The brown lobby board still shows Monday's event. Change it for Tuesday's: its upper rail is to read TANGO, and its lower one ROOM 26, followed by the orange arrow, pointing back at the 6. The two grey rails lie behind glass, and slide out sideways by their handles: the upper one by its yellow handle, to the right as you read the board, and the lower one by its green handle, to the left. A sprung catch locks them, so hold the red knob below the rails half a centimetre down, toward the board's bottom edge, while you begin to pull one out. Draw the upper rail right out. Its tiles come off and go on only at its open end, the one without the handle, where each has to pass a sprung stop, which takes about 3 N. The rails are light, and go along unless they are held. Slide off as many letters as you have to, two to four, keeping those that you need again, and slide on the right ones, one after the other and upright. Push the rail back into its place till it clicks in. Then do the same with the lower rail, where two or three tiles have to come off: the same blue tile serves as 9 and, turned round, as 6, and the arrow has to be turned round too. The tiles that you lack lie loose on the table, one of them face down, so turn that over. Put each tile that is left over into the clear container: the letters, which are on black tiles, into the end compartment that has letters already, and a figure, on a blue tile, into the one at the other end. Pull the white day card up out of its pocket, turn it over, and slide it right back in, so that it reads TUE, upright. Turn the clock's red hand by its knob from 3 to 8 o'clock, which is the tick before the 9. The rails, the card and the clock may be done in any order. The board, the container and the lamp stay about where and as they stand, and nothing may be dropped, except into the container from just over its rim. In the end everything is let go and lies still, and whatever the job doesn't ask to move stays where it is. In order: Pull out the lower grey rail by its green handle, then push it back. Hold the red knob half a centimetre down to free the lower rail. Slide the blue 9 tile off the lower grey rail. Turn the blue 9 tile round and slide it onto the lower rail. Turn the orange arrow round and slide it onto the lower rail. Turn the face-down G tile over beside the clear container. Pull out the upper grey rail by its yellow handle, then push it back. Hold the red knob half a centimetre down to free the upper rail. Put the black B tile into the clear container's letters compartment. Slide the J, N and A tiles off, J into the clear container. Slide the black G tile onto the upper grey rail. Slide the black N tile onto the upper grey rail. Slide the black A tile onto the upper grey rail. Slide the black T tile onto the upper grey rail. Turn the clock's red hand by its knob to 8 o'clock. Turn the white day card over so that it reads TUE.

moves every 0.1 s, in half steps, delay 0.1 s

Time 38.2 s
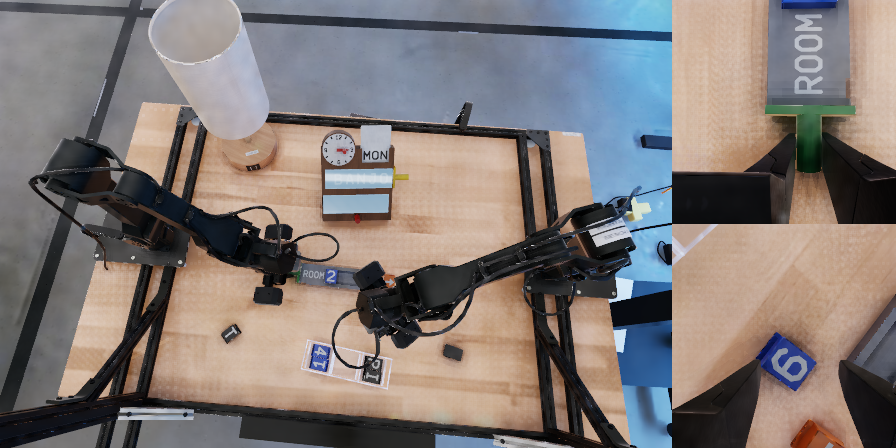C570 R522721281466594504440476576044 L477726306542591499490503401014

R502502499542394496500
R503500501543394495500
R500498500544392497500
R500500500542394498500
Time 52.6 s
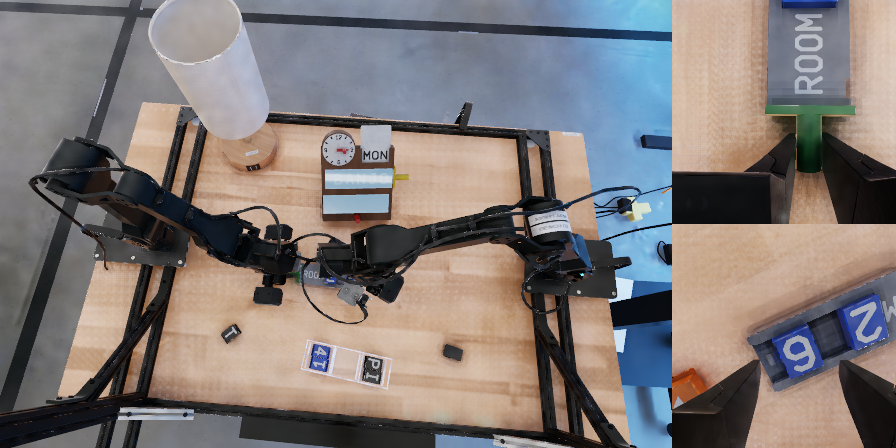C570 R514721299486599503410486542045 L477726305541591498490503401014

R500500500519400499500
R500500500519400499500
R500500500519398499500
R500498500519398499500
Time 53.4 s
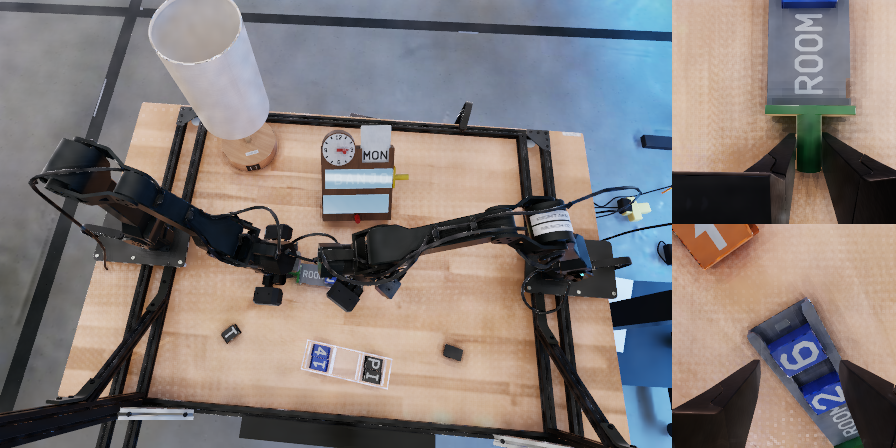C570 R513721300484599503455495411045 L477726305541591498490503401014

R502500499504480498500
hold
hold
hold
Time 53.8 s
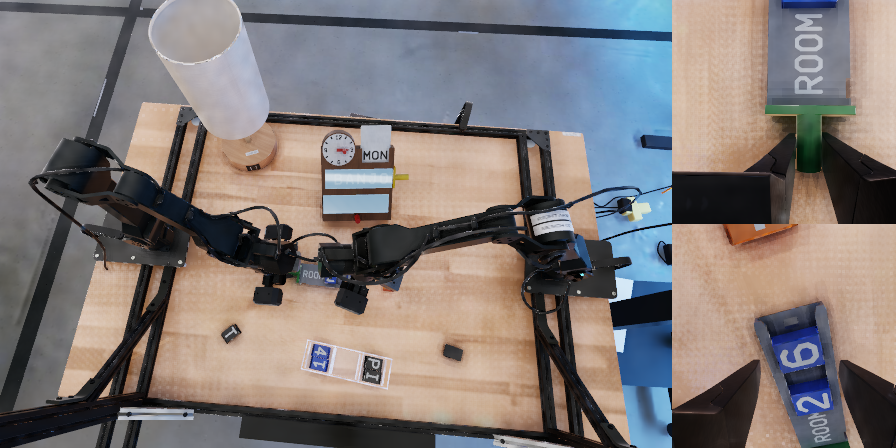C570 R513720300484599503463497407045 L477726305541591498490503401014

hold
R527504497500490489500
R588508492499470466500
R635504487496454448500
R619496490494460455500
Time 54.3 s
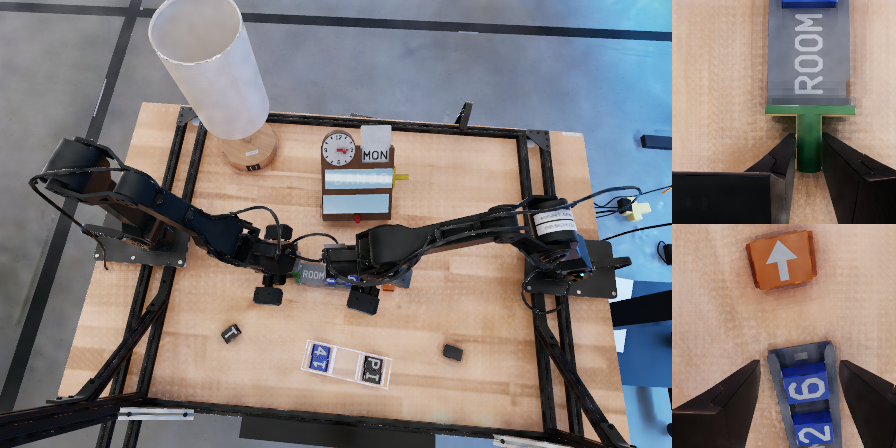C570 R527721299503600501480501402045 L477726305541591498490503401014

R557496496498482479500
R511498500
hold
hold
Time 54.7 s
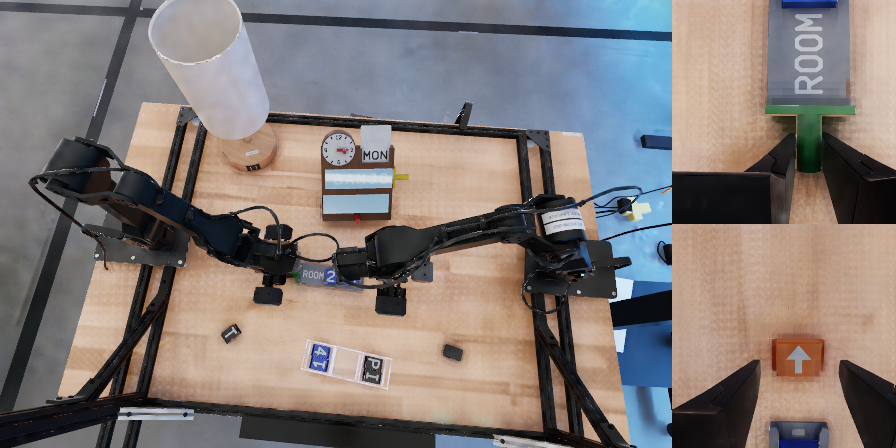C570 R535720298513599500488501401045 L477726305541591498490503401014

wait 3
R497514499
R496538500
R496546500
R498526501
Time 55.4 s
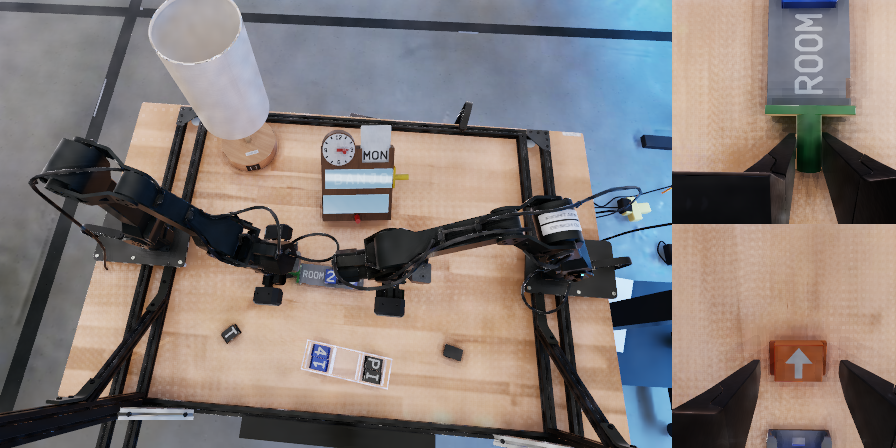C570 R534726298512599500488501401045 L477726305541591498490503401014

R500506500
hold
hold
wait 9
R500500500499500498460
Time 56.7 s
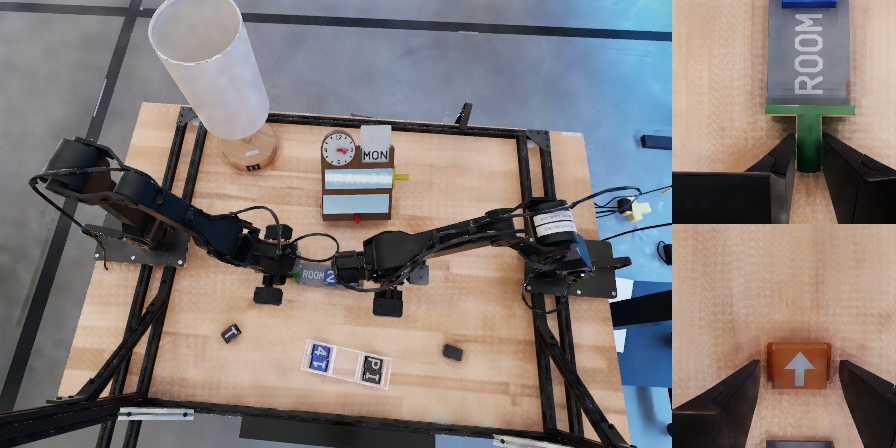C570 R534727298512599500488501401045 L477726305541591498490503401014

R500500500500500500460
R500500500498500501468
R500502500500500500469
R500502500500500500469
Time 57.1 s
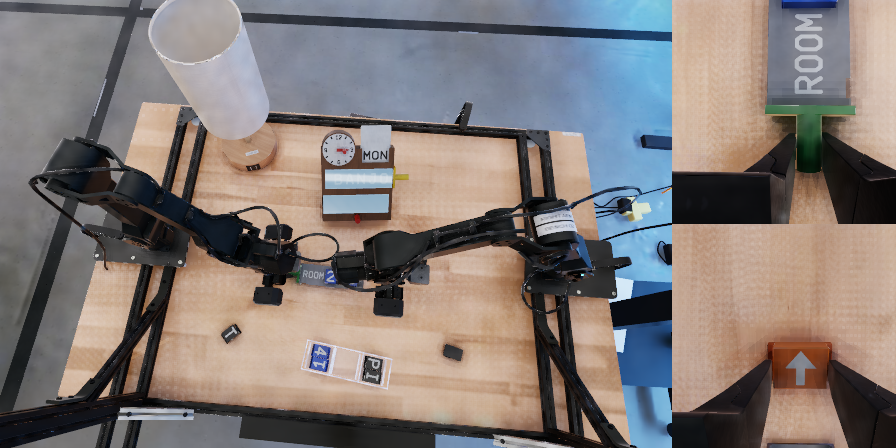C570 R534726298513599500488501401031 L477726305541591498490503401014

R500500500500500500469
R500488500
R502476499
R500470500
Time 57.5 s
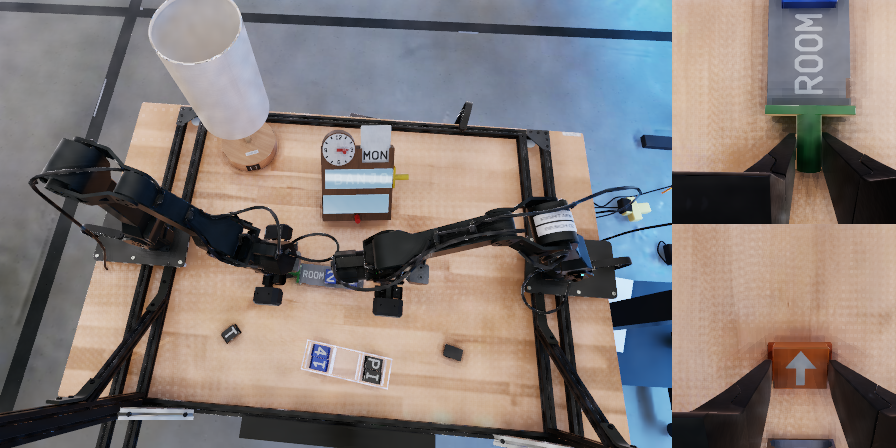C570 R534725298512599500488501401031 L477726305541591498490503401014

R500476500
R500490500506544500490
R501498502510590498490
R500500500513614499490
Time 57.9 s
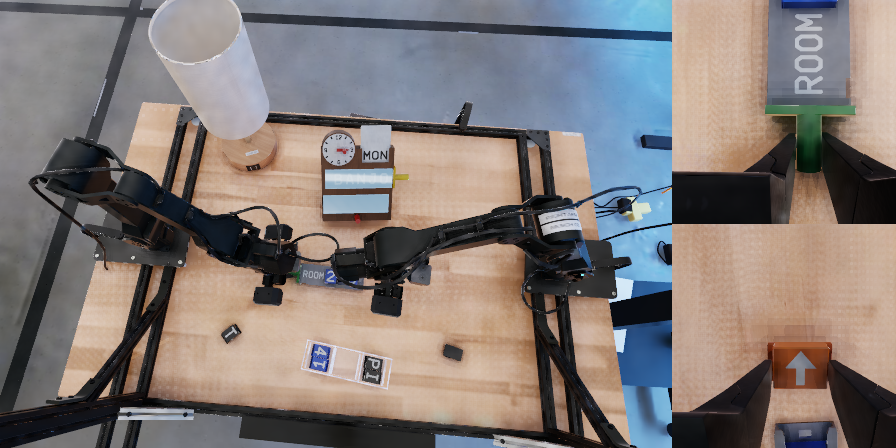C570 R534722298512599500470504405031 L477726305541591498490503401014

R499498498513612499490
R500500500512612497490
R501500502512614497490
R500500500514612498490
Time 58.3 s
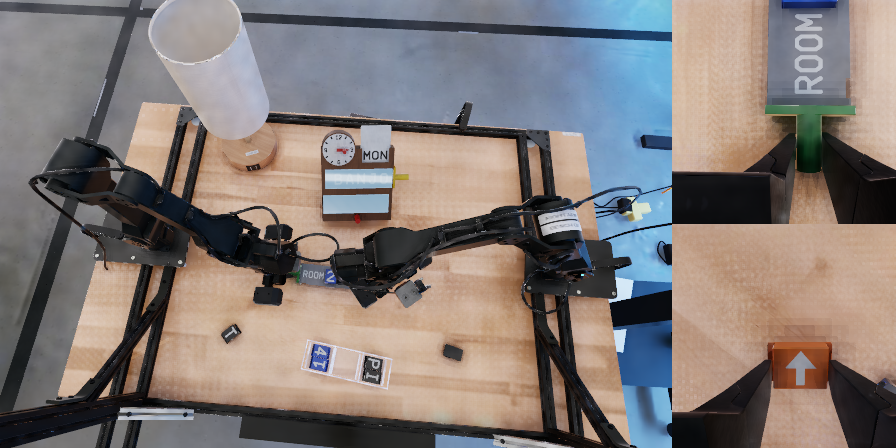C570 R535721298513599500412512455031 L477726305541591498490503401014

R502500499514612498490
R500500500513612499490
R500500500513612499490
R500500500512614497490
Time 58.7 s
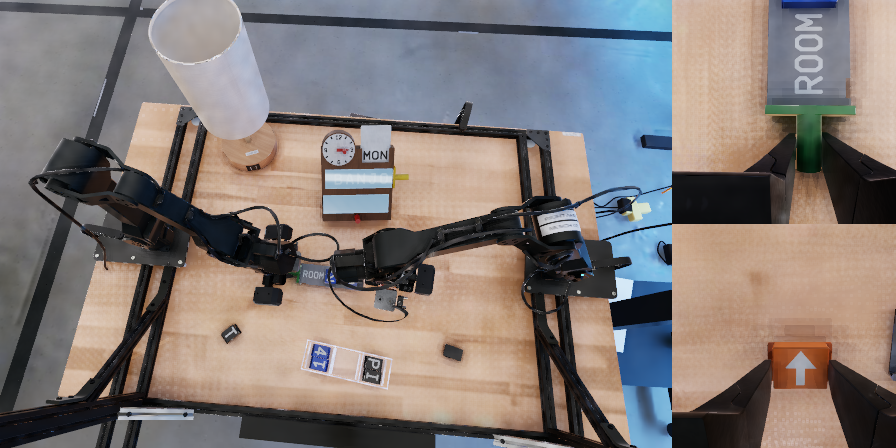C570 R535721297515599500410513541031 L477726305541591498490503401014

R500498500512612497490
R499500503513612499490
R498500501514614498490
R500500500508568499490
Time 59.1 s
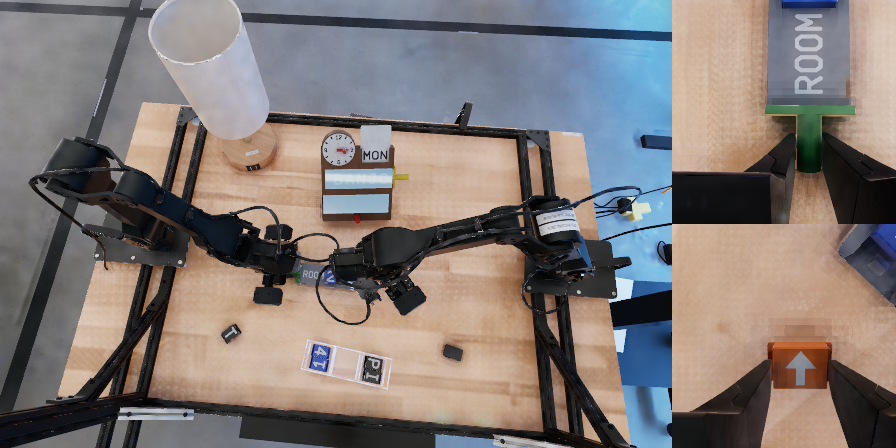C570 R535722296515599499466506594031 L477726305541591498490503401014

R500500500502522499490
hold
hold
R494502500502506506490
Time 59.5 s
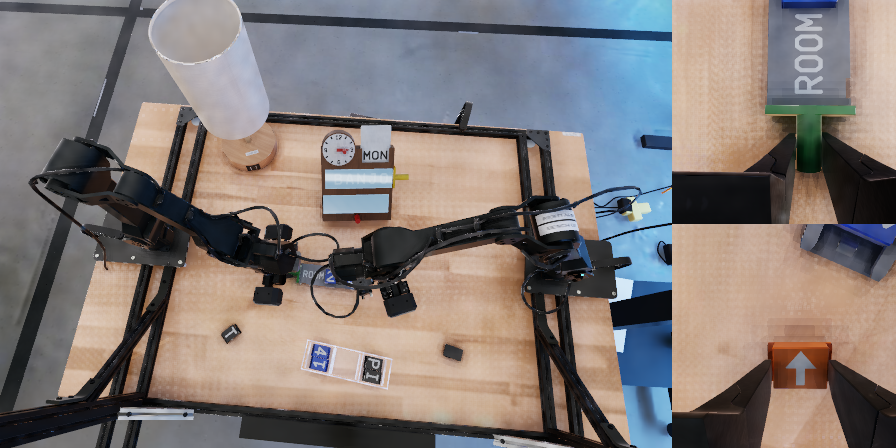C570 R534722296515599499475505597031 L477726305541591498490503401014

R477508503505522517490
R460514503506540530490
R451516503503548538490
R454510504499546535490
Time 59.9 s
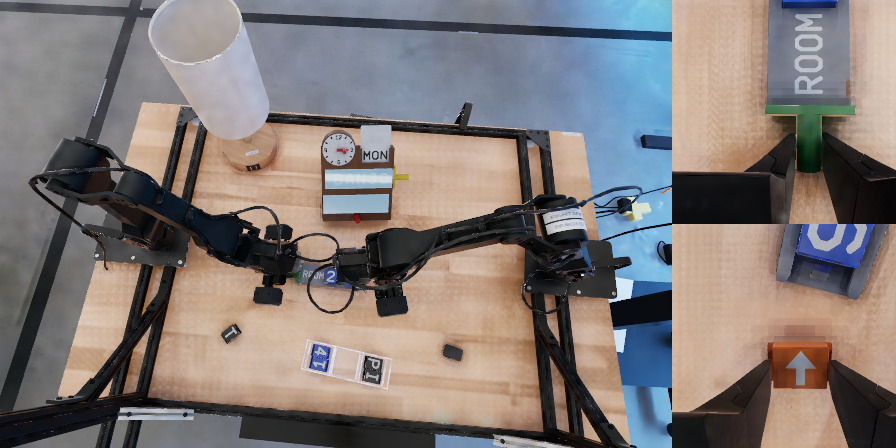C570 R528724296498600500498500600031 L477726305541591498490503401014

R468502502499532524490
R486500502500514511490
hold
hold
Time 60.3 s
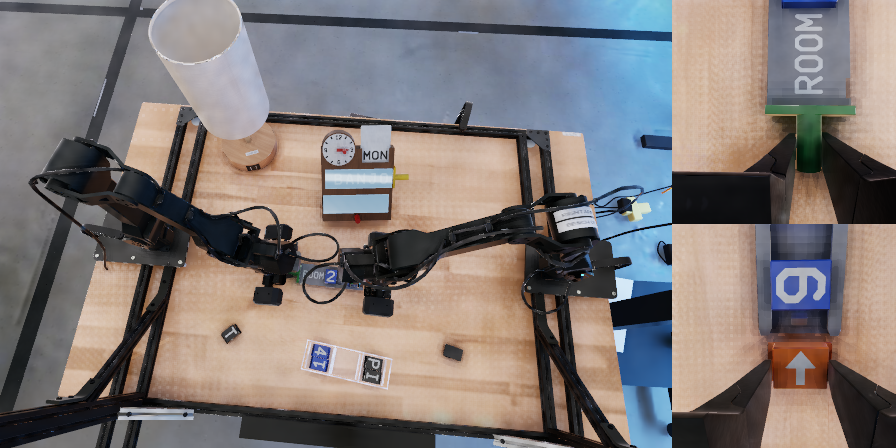C570 R524725297487599501512500599031 L477726305541591498490503401014

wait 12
R497500499
R497502497499500503490
R487502501
R484502502
R484500502
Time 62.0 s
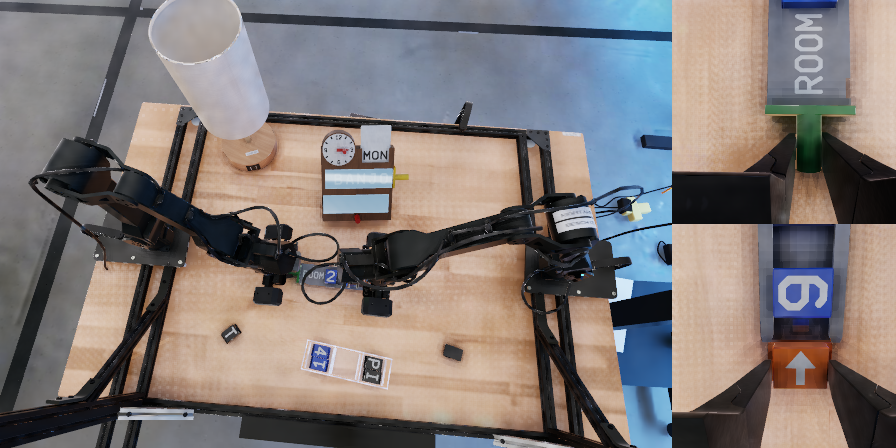C570 R522725297486599501512500599031 L477726305541591498490503401014

R486500502
R483500501
R484498502
R486498502
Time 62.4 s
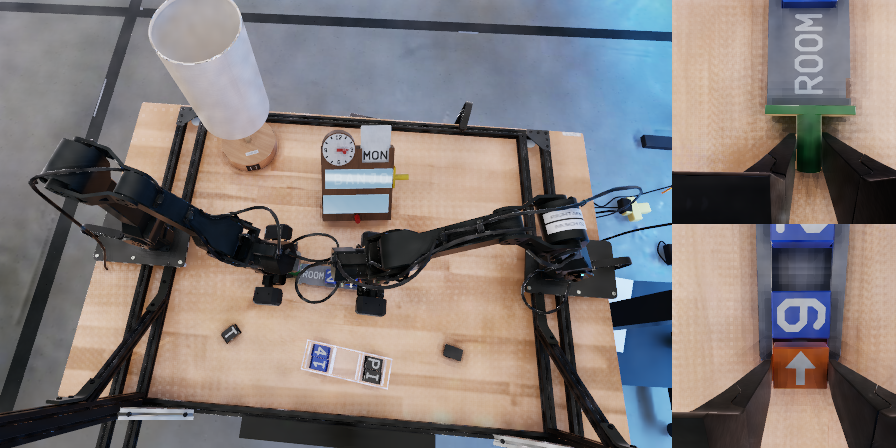C570 R519725297486599501512500599031 L477726305541591498490503401014

R487498501
R487498501
R487500501
R489500500
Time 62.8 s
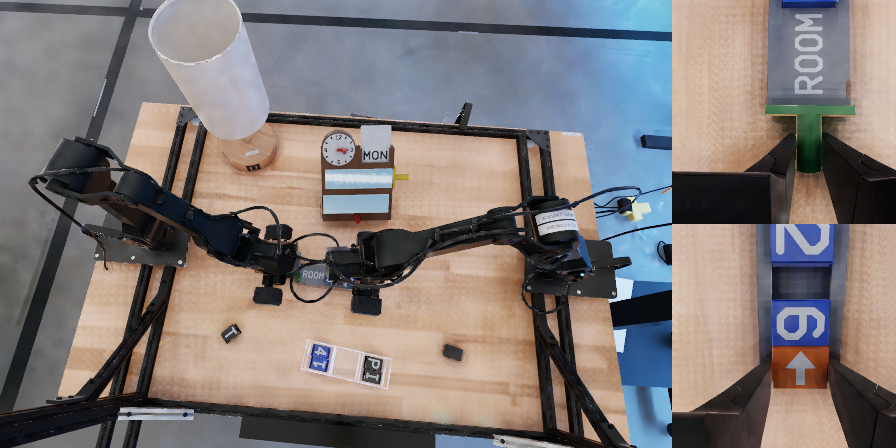C570 R517725297486599501512500599031 L477726305541591498490503401014

R489498500
R489498500
R487498501
R488500503
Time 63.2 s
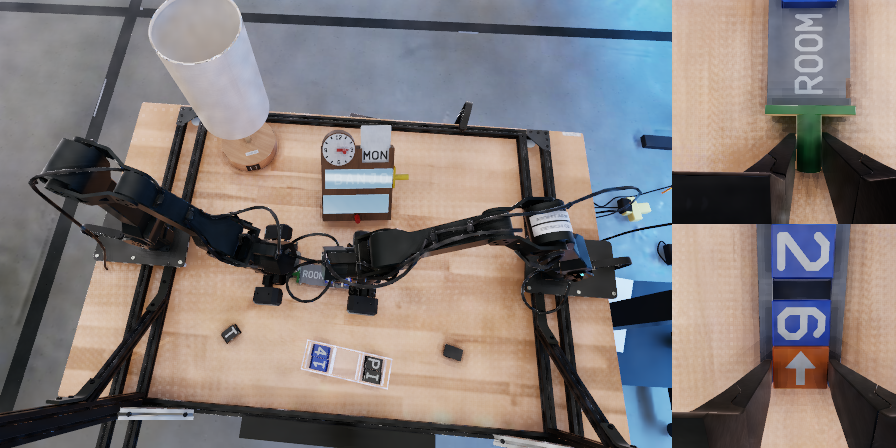C570 R515725298487599501512500599031 L477726305541591498490503401014

R490500502
R487498501
R489498500
R494500500
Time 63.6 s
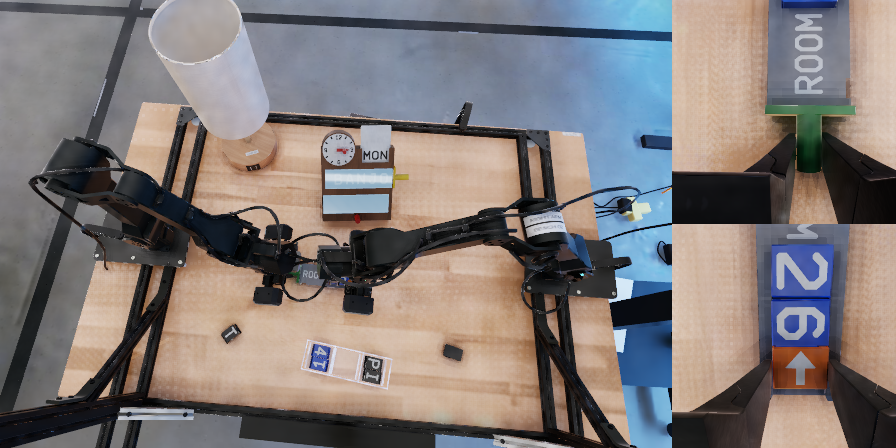C570 R513725298486599501512500599031 L477726305541591498490503401014

R496500502
hold
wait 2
R497500499500502500515
R498500501500502500515
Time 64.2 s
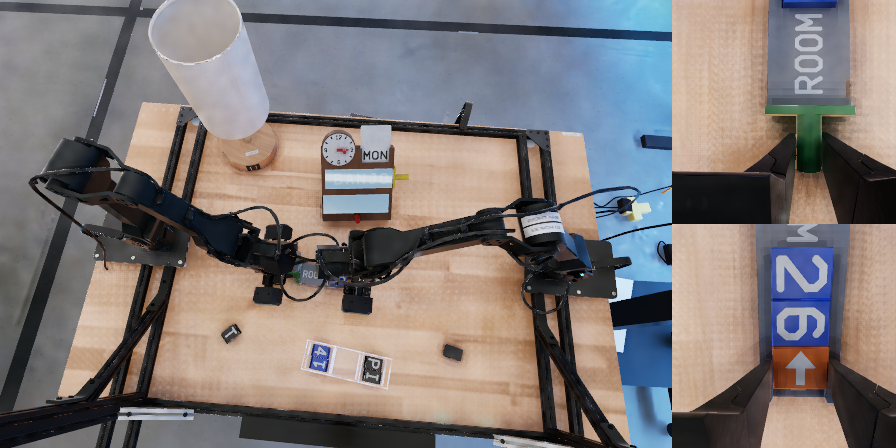C570 R513725298487599501512500599031 L477726305541591498490503401014

R497498499500500500513
R502502499
hold
hold
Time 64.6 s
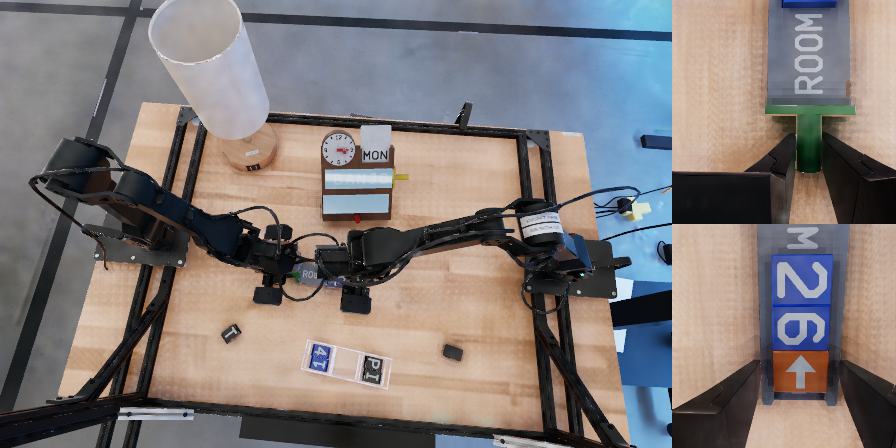C570 R512725298486599501512500599045 L477726305541591498490503401014

hold
R502488499
R506476500
R507468501
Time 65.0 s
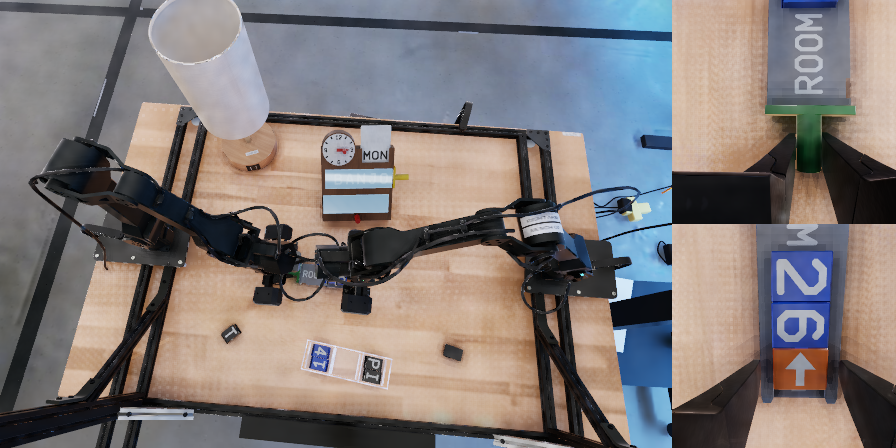C570 R513723298487599501512500599045 L477726305541591498490503401014

R504476500
R502490499
hold
hold
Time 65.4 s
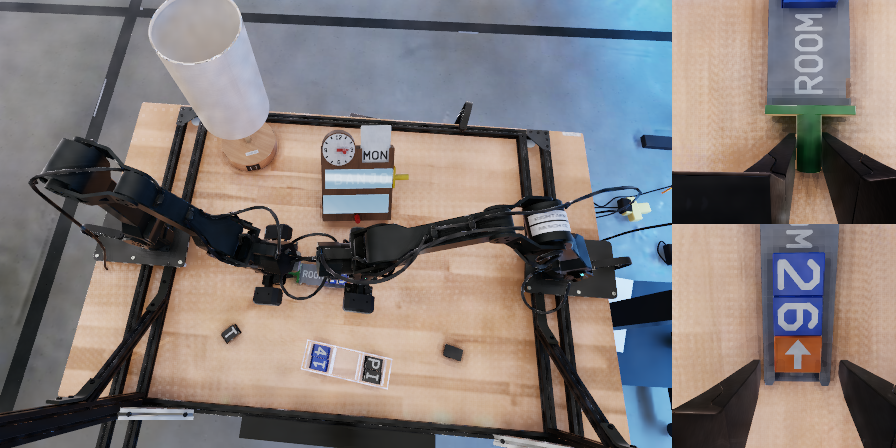C570 R513720298487599501512500599045 L477726305541591498490503401014

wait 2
R499500503501498502500
R492502508505496507500
R484500519510492513500
R476498531516488517500
R474498541522484521500
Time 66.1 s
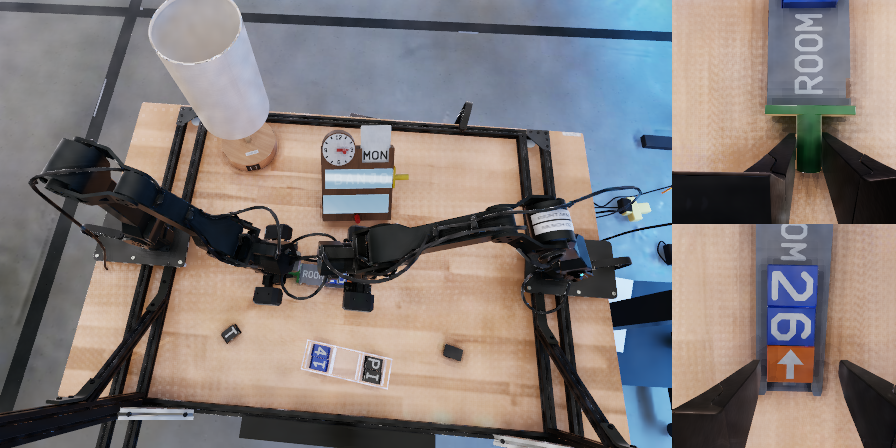C570 R510721301479598506507496600045 L477726305541591498490503401014

R472496546525482524500
R470492553529482527500
R472486559533482527500
R476480562537484526500
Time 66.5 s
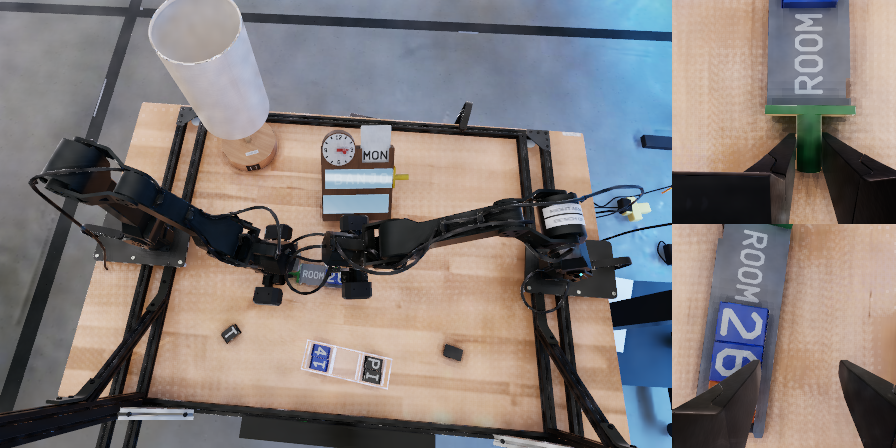C570 R504719312460590520496477597045 L477726305541591498490503401014

R482474561539486525500
R489470563540490524500
R496466558540492523500
R503468555537496517500
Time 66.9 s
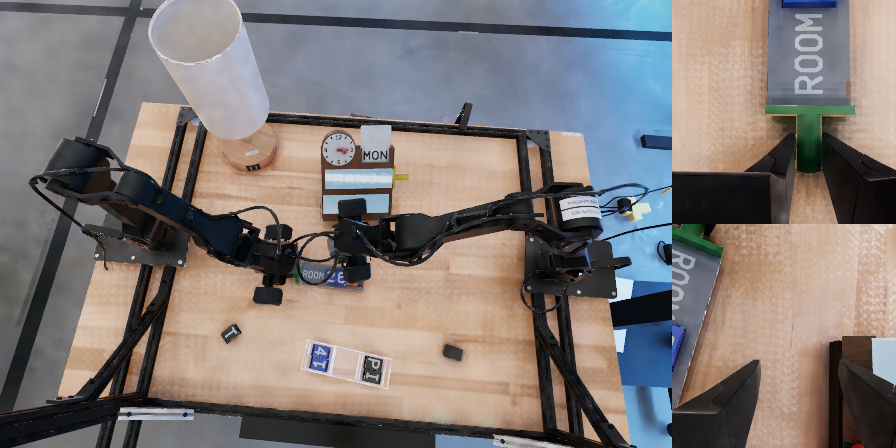C570 R501714324444574537494451587045 L477726305541591498490503401014

R508466551534498514500
R511470543531500511500
R513474536525500509500
R511480526518500508500
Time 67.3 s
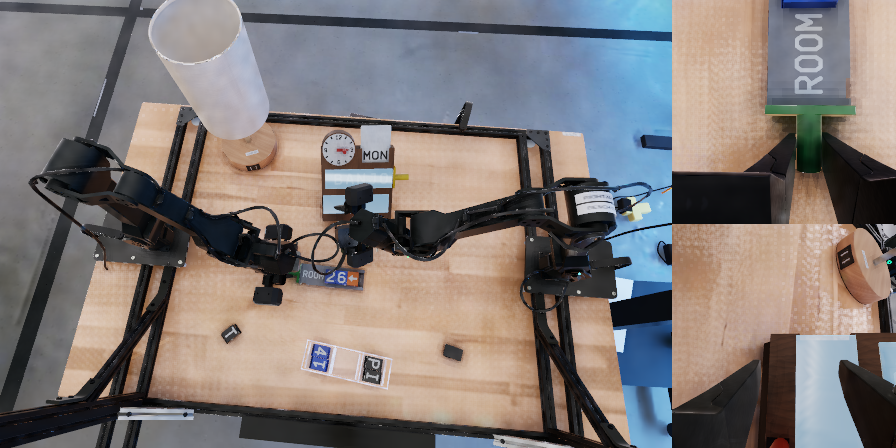C570 R502708332438561549497435576045 L477726305541591498490503401014

R506488515510500504500
R503494507
hold
hold
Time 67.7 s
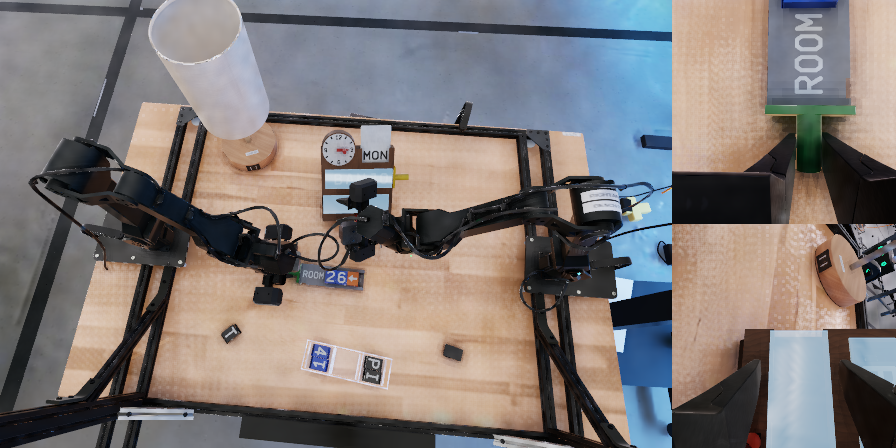C570 R503706335436556553499431572045 L477726305541591498490503401014

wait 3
L496496506503498501490
L482486518511498500490
L465474536522496500490
L445466555530494500490
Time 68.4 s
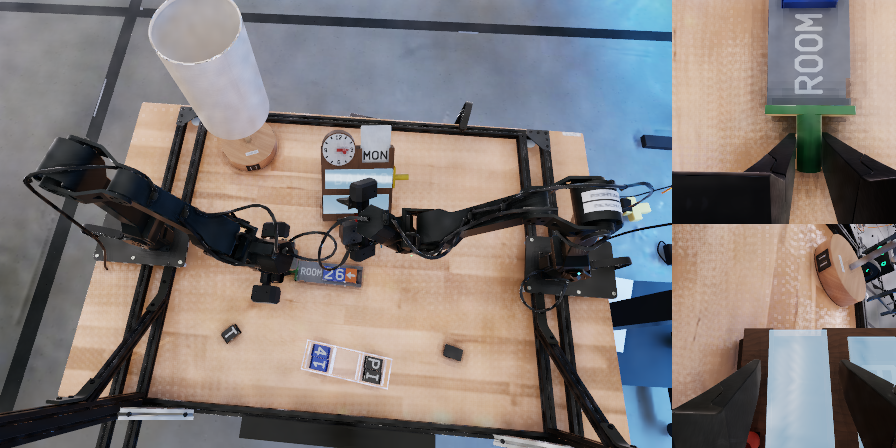C570 R503706335436556553499431572045 L475724308541591503492507401014

L431458569537492500490
L422454578543492500490
L421452580545492499490
L421456582544494497490
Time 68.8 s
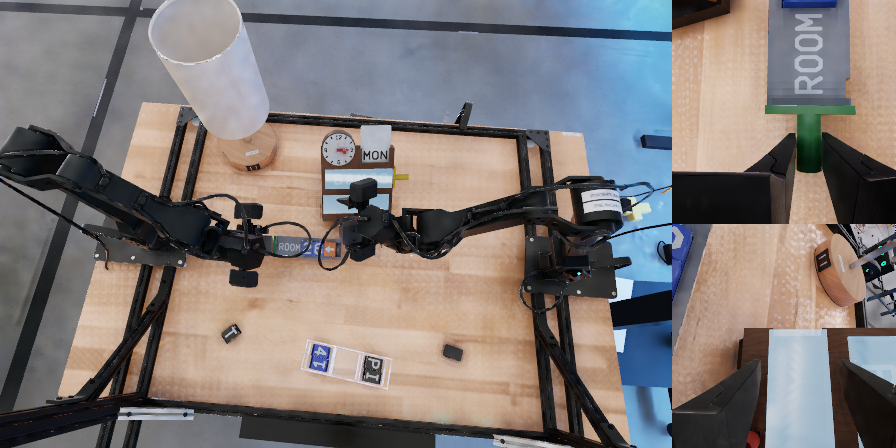C570 R503706335436556553499431572045 L461715321541586528496533406014

L427462575540494497490
L438468565536496498490
L455474549528498499490
L472486531517498499490
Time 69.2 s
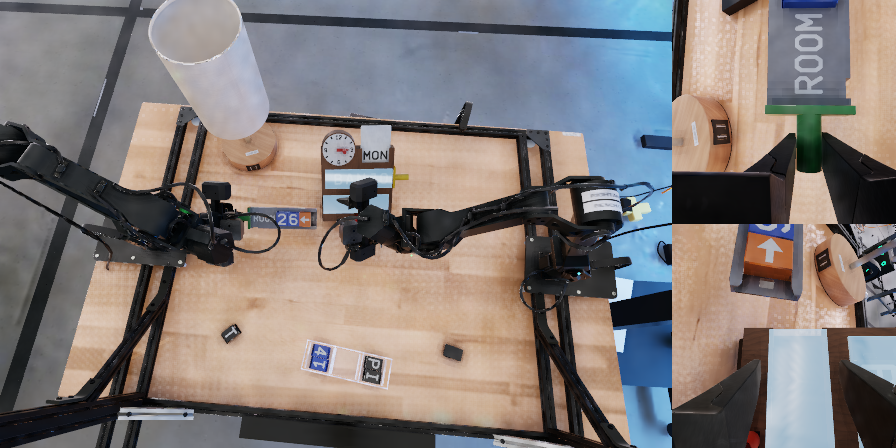C570 R503706335436556553499431572045 L448706335542575551500556417014

L489494511508498499490
L497498503
hold
hold
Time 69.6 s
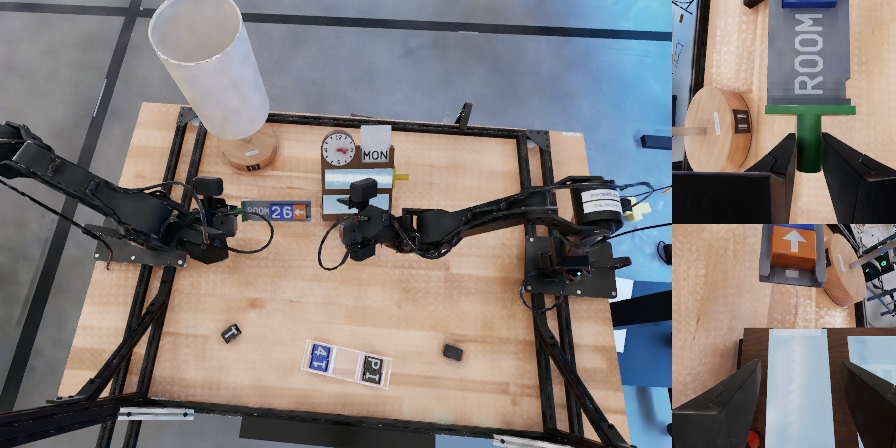C570 R503706335436556553499431572045 L446705337542572556501561421014

hold
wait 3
L503504503
L509512511508500499490
L514522523517500499490
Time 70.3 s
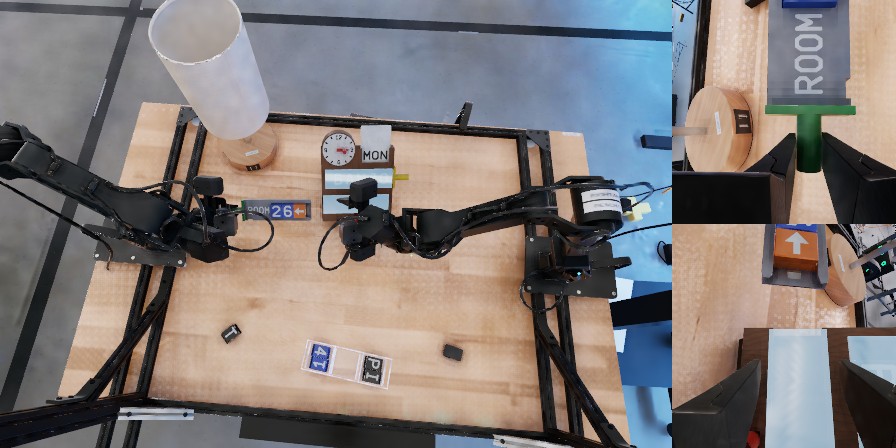C570 R503706335436556553499431572045 L446705338542571556501562421014

L513524527522498500490
L510522528520496501490
L506514519515498500490
L501508508506498500490
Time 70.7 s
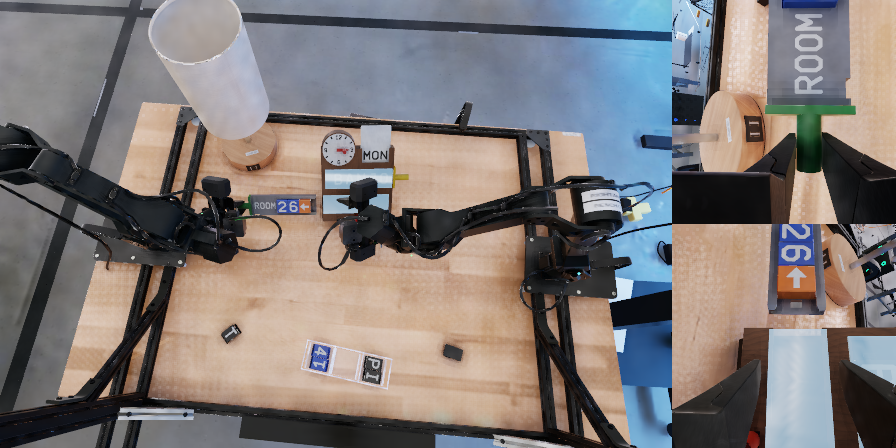C570 R503706335436556553499431572045 L449709343542563565502571430014

hold
hold
hold
hold
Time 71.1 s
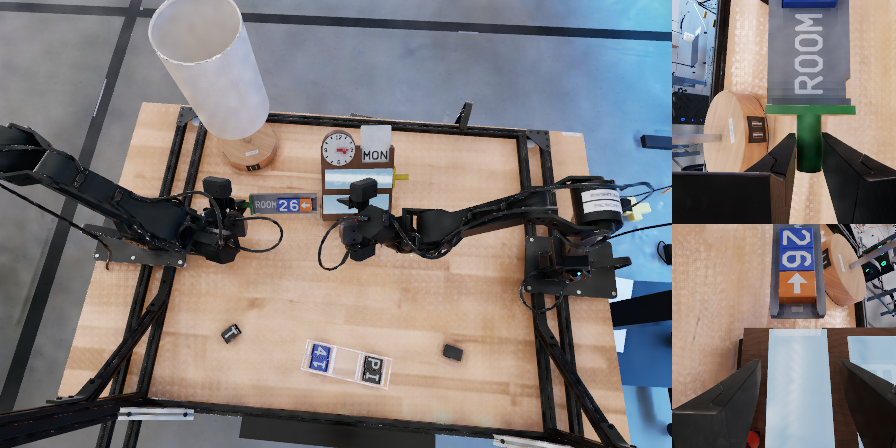C570 R503706335436556553499431572045 L449710343541562567503572431014

hold
L501500502
L504500500
L504500500
L506500500
L507500501501498502490
L505500502
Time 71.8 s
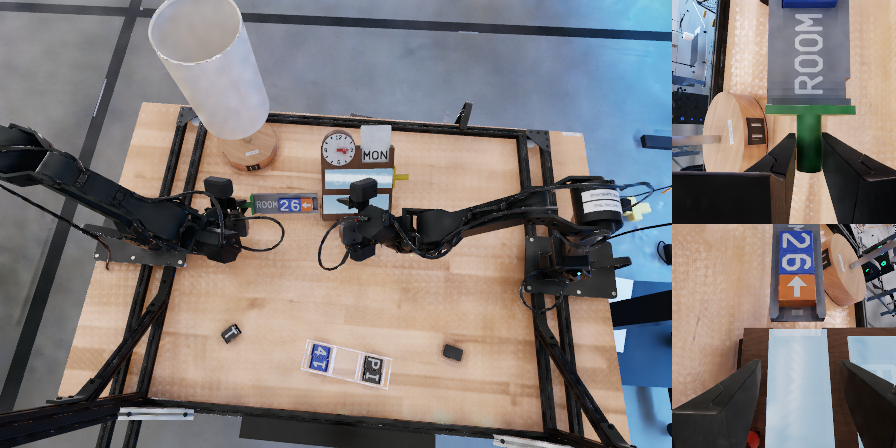C570 R503706335436556553499431572045 L450710343541562567502573431014

L507498501
L504500500
L506500500
L504500500
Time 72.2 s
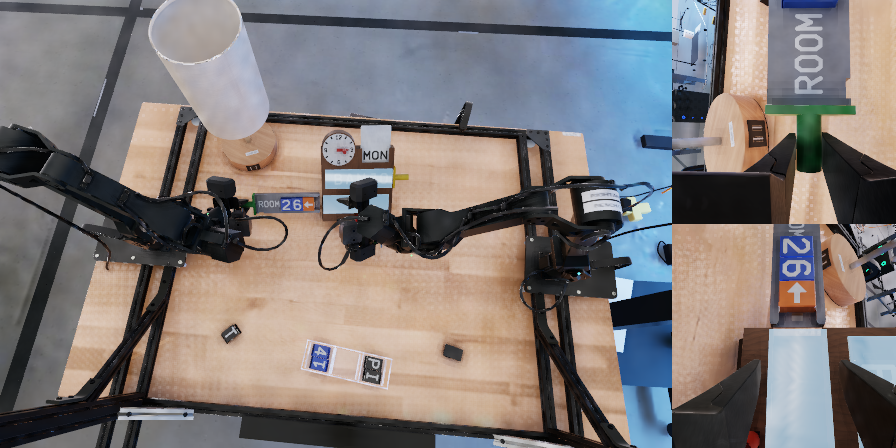C570 R503706335436556553499431572045 L451710344540562567502573432014

hold
hold
hold
hold
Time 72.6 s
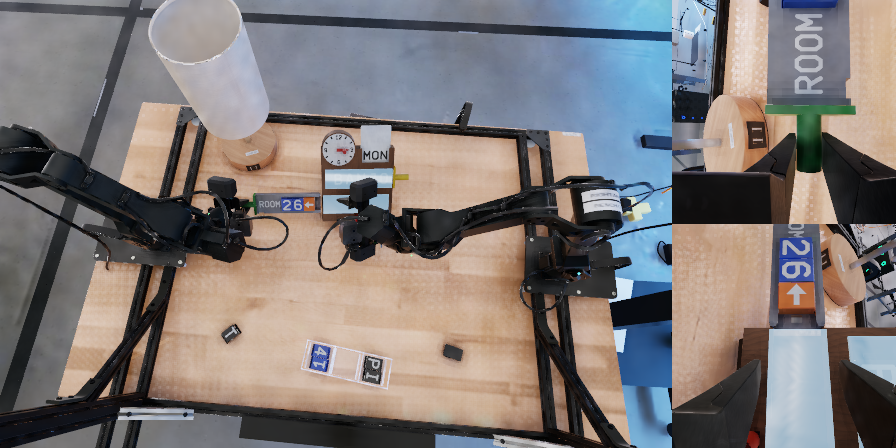C570 R503706335436556553499431572045 L451710344540562567502573431014

L502500499
L504500500
L506498500
hold
L504500500
L504500500
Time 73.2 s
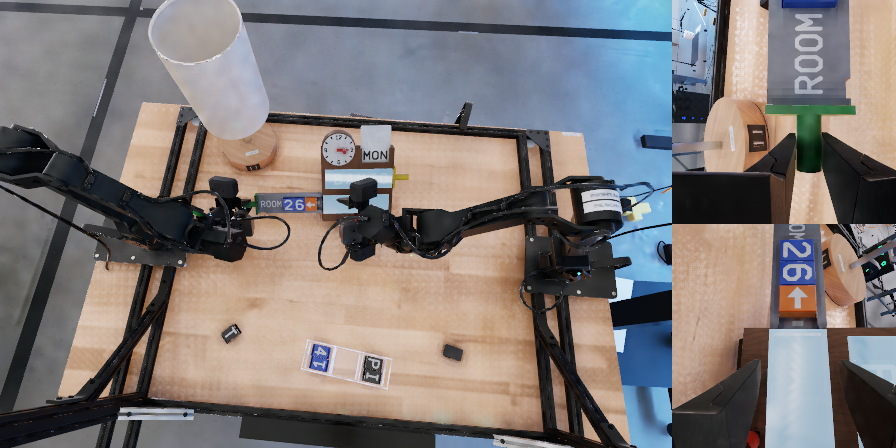C570 R503706335436556553499431572045 L452710344540562567502573432014

L506500500
L504500500
L504500500
L506500500
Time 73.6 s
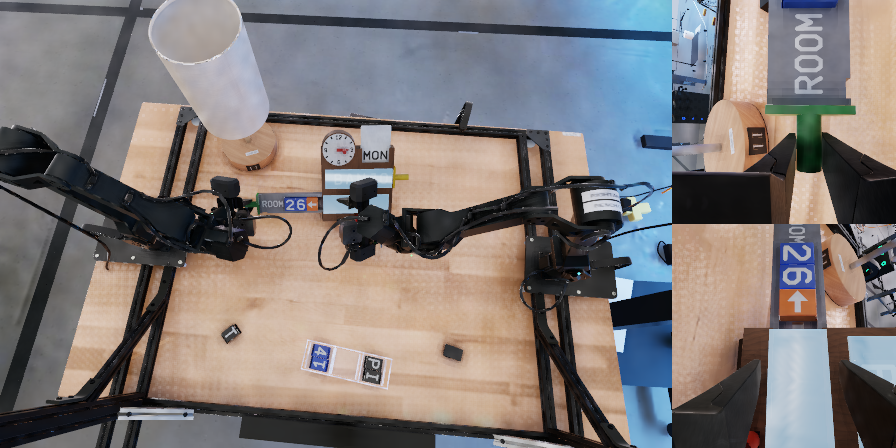C570 R503706335436556553499431572045 L453710344540562567502573431014

L504500500
L504500500
L504500500
hold
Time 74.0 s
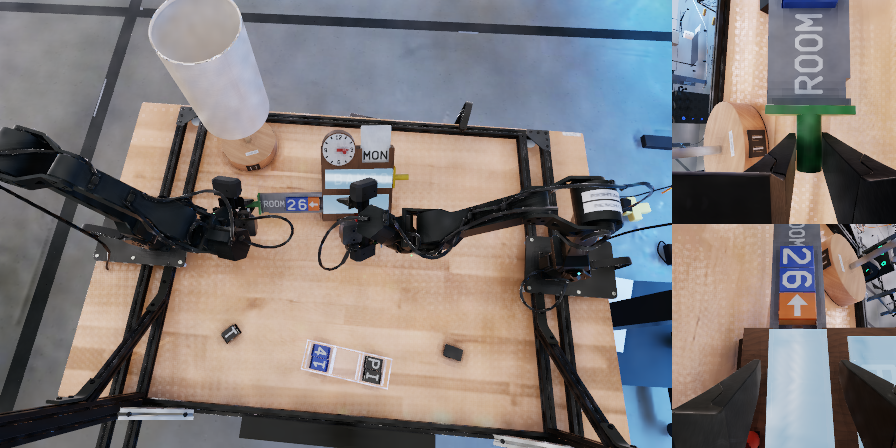C570 R503706335436556553499431572045 L454710344540562567502573431014

hold
hold
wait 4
L511502500
L523500499
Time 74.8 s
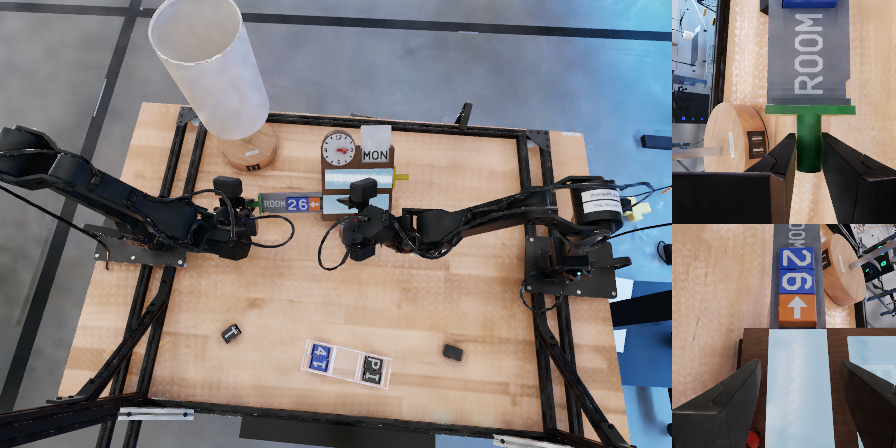C570 R503706335436556553499431572045 L455710344540562567502573431014

L530498500
L530500500
L530502500
L530500500
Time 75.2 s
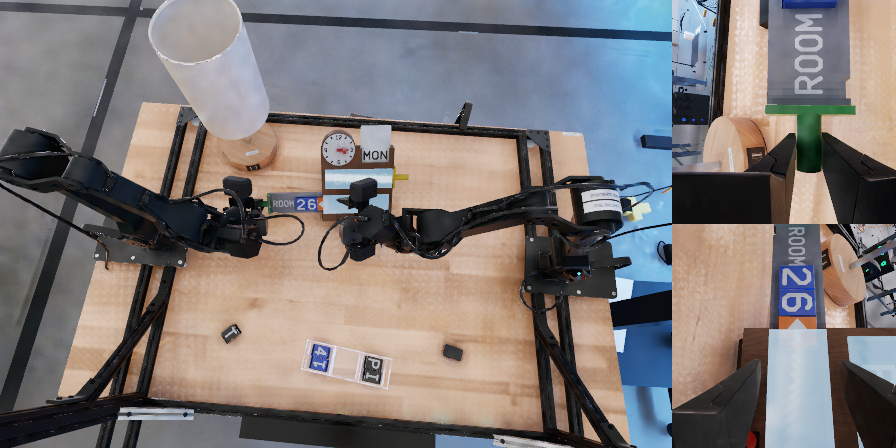C570 R503706335436556553499431572045 L460710344540562568502573432014

L519500499
L519500499
L526500500
L530500500
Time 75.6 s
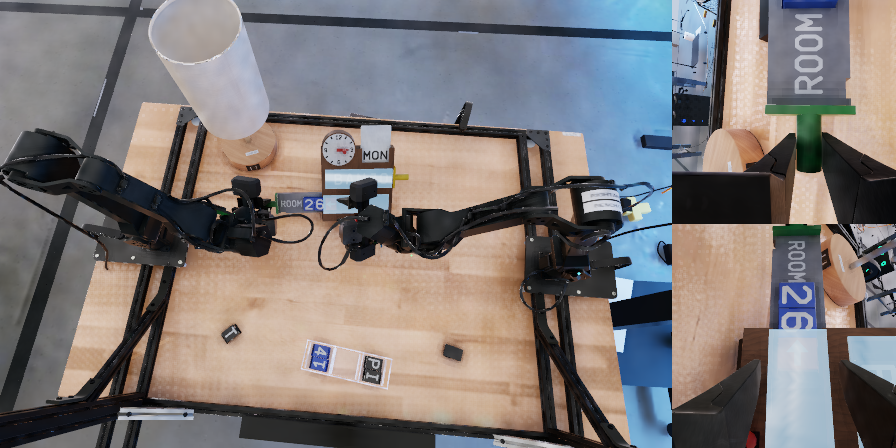C570 R503706335436556553499431572045 L464710344540562568502573432014

L530500500
L530500499
L530500499
L520500501
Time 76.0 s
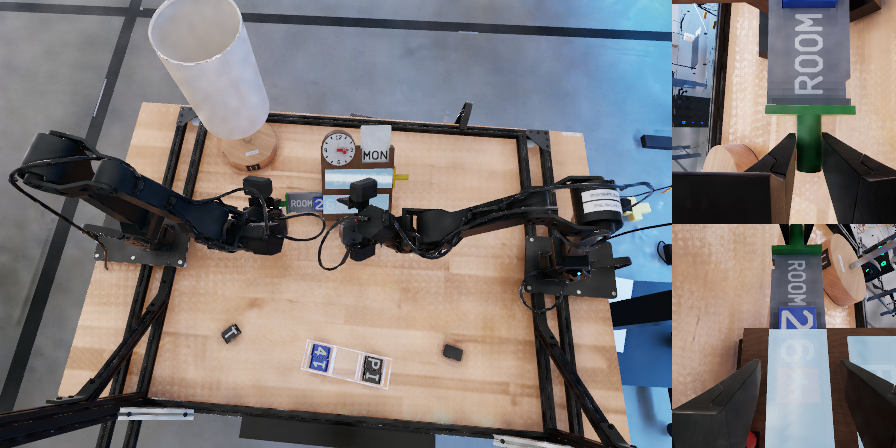C570 R503706335436556553499431572045 L471710344540562568503573432014

L520500501
L524500501
L530500499
L530500499
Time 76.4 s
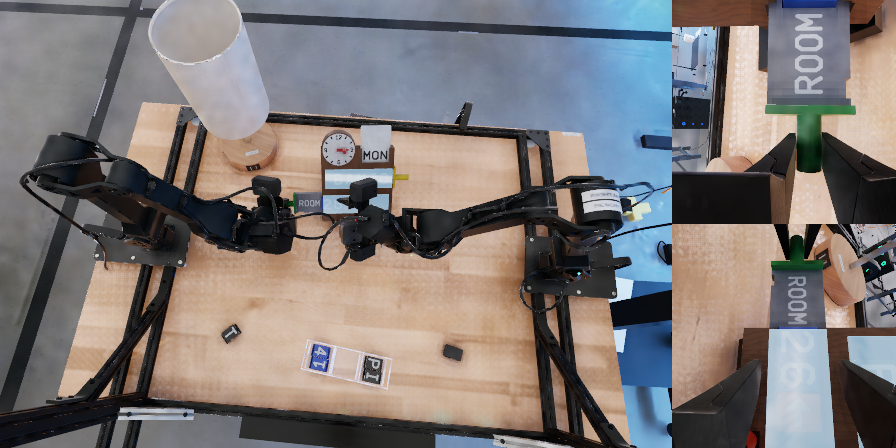C570 R503706335436556553499431572045 L475710344540562568502573432014

L528500499
L524500501
L522500500
L519502499
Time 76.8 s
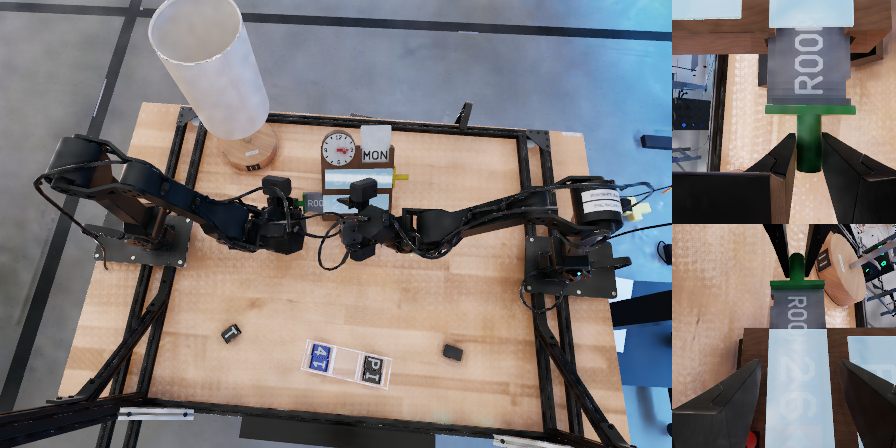C570 R503706335436556553499431572045 L480710344540562568502573432014

L517502499
L517500499
L516500498
L513500499
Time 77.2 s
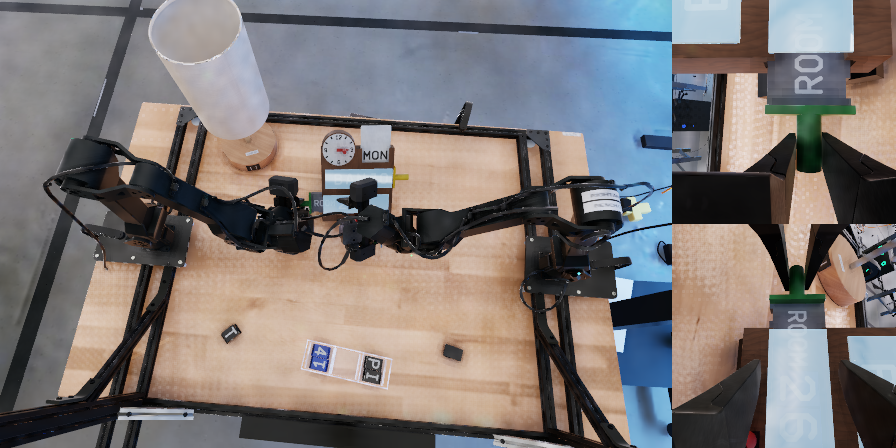C570 R503706335436556553499431572045 L484710344540562568503573432014

L511502500
L511502500
L510500498
L508502499
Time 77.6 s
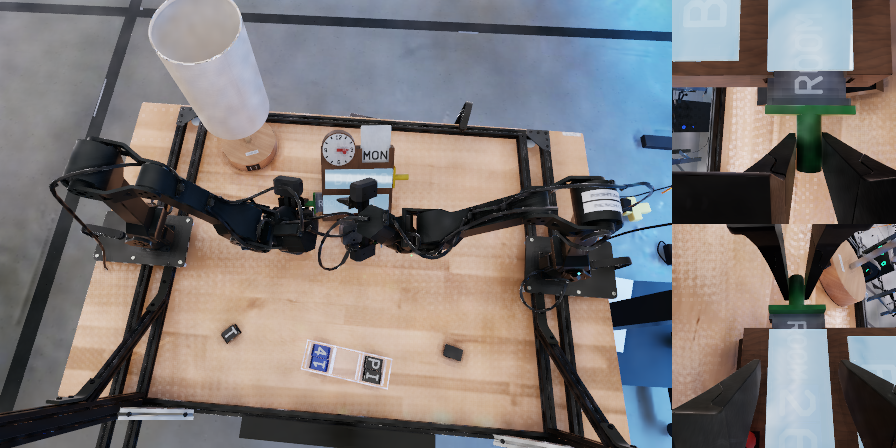C570 R503706335436556553499431572045 L486710344540562568503573432014

L506502500
L508500499
L506502500
L506502500
